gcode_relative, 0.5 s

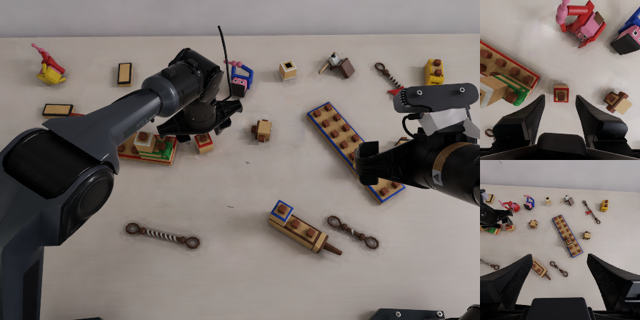R 242 -221 249, 59 4 -80, 7 -100 0, 100. L 401 77 58, 15 6 -99, 36 -93 0, 56. Camera -4 8 698, 47 -1 -88, -2 -100 0

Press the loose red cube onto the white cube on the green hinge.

T2 G91 G1 X1.7 Y1.9 Z-0.4 A0.5 B-0.6 C-0.1 S56.9
